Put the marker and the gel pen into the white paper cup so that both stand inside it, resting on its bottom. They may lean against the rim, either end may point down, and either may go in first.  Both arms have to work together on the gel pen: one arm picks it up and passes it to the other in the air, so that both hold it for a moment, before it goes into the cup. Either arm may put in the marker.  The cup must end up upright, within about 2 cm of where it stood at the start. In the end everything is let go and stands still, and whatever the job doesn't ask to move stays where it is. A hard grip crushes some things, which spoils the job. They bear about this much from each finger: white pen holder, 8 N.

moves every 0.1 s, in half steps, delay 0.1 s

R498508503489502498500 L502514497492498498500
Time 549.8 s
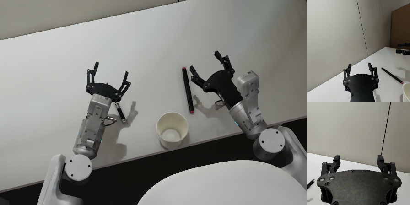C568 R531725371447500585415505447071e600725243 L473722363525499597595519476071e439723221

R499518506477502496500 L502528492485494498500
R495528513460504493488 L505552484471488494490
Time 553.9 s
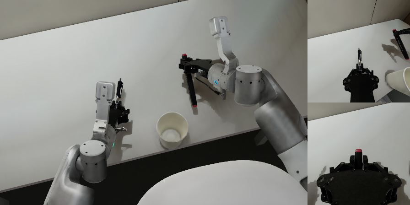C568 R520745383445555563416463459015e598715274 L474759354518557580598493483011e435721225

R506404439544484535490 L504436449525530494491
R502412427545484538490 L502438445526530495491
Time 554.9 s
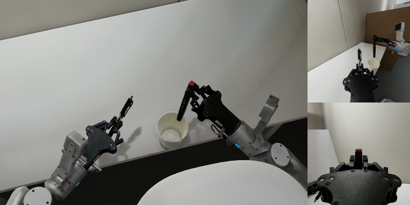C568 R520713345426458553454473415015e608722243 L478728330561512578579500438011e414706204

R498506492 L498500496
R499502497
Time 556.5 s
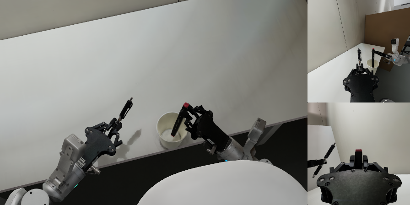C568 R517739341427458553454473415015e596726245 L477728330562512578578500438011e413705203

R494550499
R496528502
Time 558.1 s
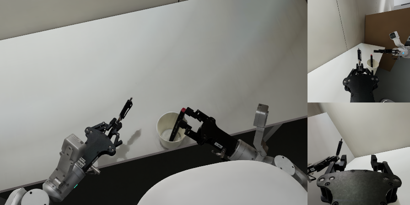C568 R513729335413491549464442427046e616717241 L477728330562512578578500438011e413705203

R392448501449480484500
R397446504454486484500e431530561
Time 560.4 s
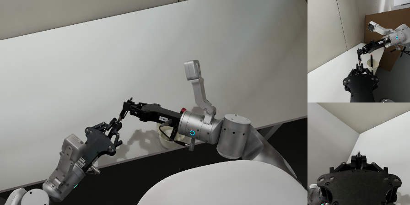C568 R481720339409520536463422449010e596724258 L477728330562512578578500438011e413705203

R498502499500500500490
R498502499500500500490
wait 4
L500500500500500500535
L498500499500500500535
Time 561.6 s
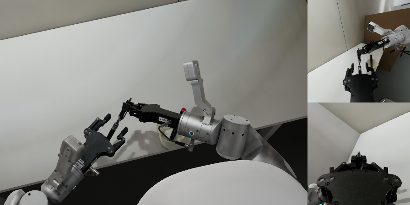C568 R481721338409520536462425445010e597723259 L476727328562512578578499438053e412702201

R532490489541488482490 L469478463499498502517
R541486482553484478490 L470478464499500502510
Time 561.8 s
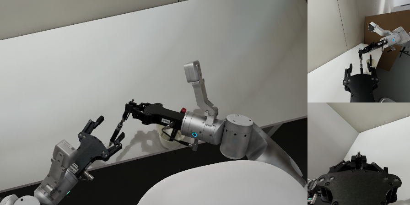C568 R484720337408520535461436434010e603720260 L473724324561512578579499438064e409698198

R550484478558482476490 L479484473499500502506
R554482476558480476490 L488492486
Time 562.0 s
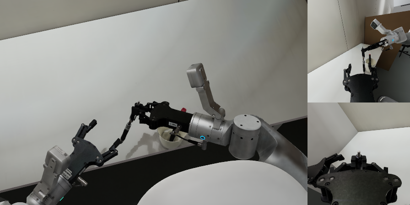C568 R489718335408520533461455419010e610716262 L470722321562513578578500438070e407695196

R559486475557480478490 L494496494
R562490474557480478490 L496498500
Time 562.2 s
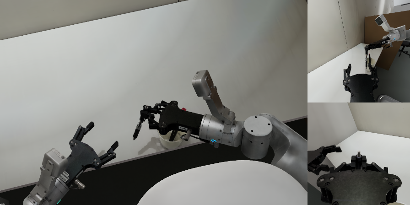C568 R495716332407521531465477409010e618711262 L470722320562513578578500438070e406693195

R563504472554482479490
R558512472551484481490
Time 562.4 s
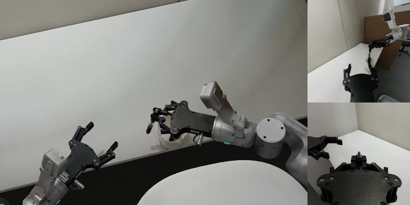C568 R501716330407521529470500405010e626705261 L470722320562513578578500438070e406693195

R544516477534488485490
R531516483521492489490
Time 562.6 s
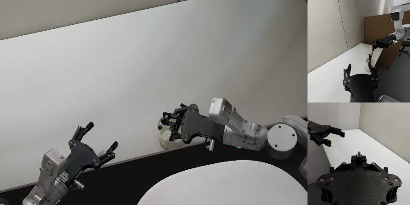C568 R506717327407522528475515404010e630700260 L470722320562513578578500438070e406693195

R514508492510496494490
R505504496
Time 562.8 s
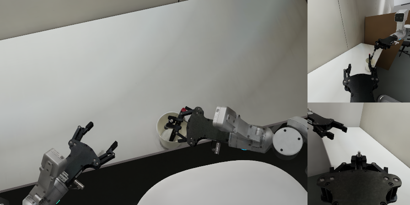C568 R507718327407523527477519405010e632699259 L470722320561513578579500438070e406693195

hold
hold
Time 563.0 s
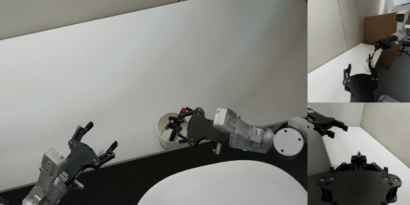C568 R507718326407523527477519405010e632698259 L470722320561513578579500438070e406693195

hold
R500512500501498498490
R499526502499494497490
R498554508498494496490
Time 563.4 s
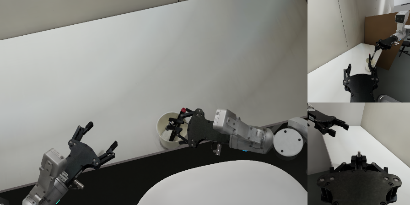C568 R507721326406524525480519404010e632699260 L470722320561513578579500438070e406693195

R497572512499496497490
R497588510
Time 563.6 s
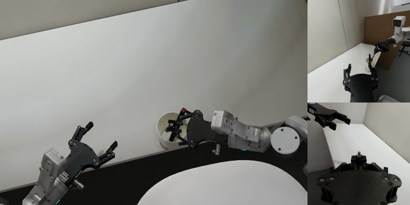C568 R507728327406525523482520404010e630701260 L470722320561513578579500438070e406693195

R497592510
R496586507
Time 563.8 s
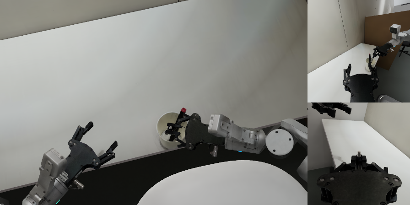C568 R507737328406525523482520404010e627704260 L470722320561513578579500438070e406693195

R497576505
R500548504
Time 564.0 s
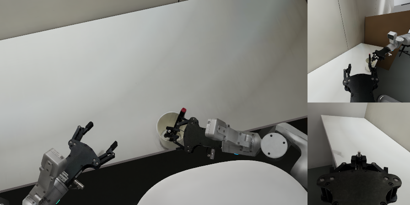C568 R507745329406525523482520404010e625707260 L470722320561513578579500438070e406693195

R501528503
R499512502500500500524
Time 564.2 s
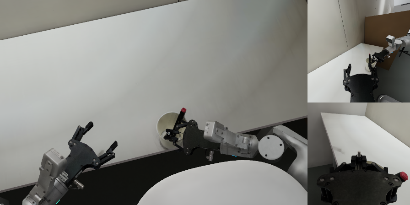C568 R507748329406526523482520404010e624708260 L470722320561513578579500438070e406693195

R498506499498500499524
R499502502500500500519
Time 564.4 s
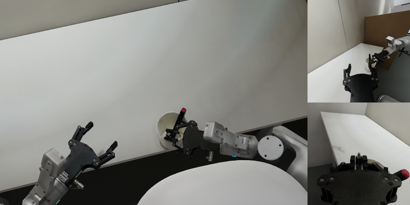C568 R507749329406526523482519404029e623708260 L470722320561513578579500438070e406693195

hold
R505494499
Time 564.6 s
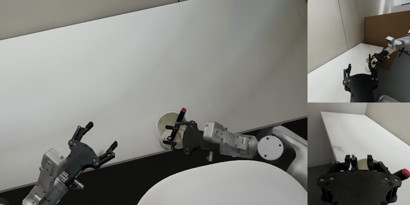C568 R507749329406526523482519404033e623708260 L470722320561513578579500438070e406693195

R514486496
R534470494500500500511
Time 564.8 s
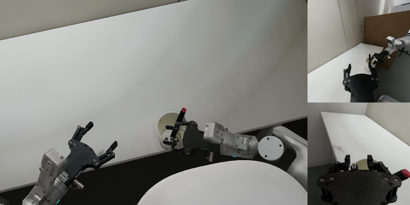C568 R508748328406526523482520404033e625707259 L470722320561513578579500438070e406693195

R549456492500500500511
R561446487501502498532
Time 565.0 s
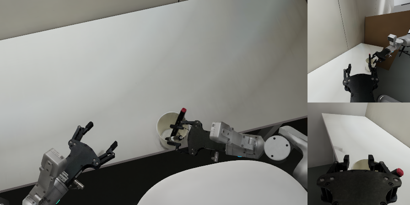C568 R512743327406525523482519404042e629703258 L470722320561513578579500438070e406693195

R567442484501502498526
R554456488498500499517
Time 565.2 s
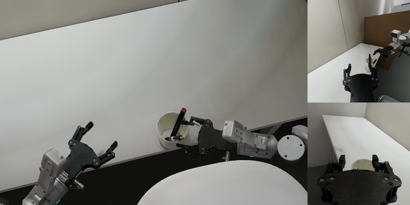C568 R519737326406525523481519404066e634697256 L470722320561513578579500438070e406693195

R537470492
R517486494
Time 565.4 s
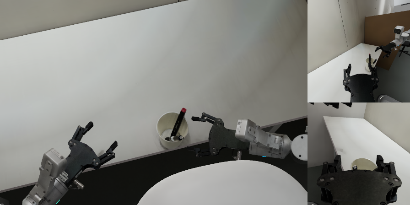C568 R523734325406526523482519404069e638692255 L470722320561513578579500438070e406693195

R507496500
hold
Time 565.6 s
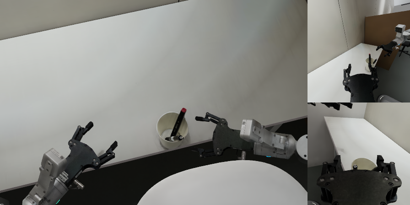C568 R524734324406526523482519404069e639691255 L470722320561513578579500438070e406693195

hold
hold
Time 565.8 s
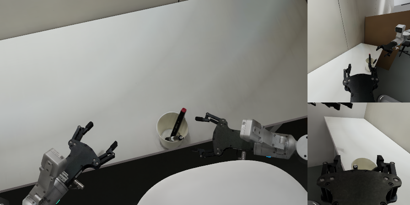C568 R524734324406526523482519403069e639691255 L470722320561513578579500438070e406693195

hold
hold
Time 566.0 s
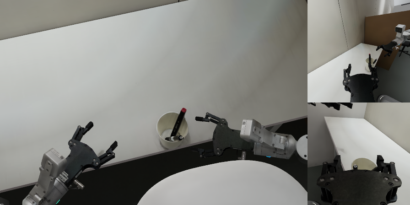C568 R524733325406526523482519404069e639691255 L470722320561513578579500438070e406693195

hold
hold
